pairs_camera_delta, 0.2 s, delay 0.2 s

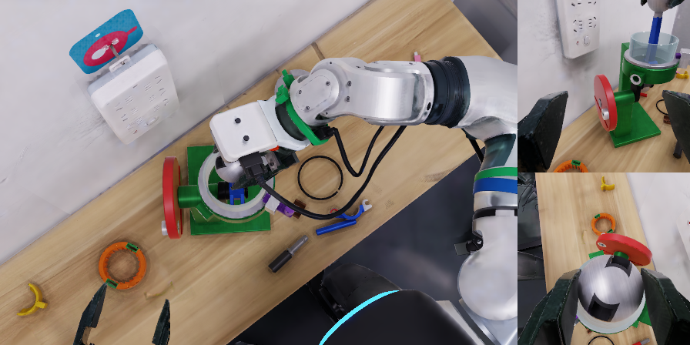R -32 -8 774, -65 45 61, -42 -88 20, 41. L -146 154 792, 26 -93 26, 97 26 -6, 70. Camera 1050, 0 -21 -98

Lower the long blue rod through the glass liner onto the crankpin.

R: position x=+0 y=+4 z=+12 rotation rx=+0.8 ry=-0.1 rz=-0.4 grip=-11 | L: position x=+0 y=+0 z=+0 grip=+1
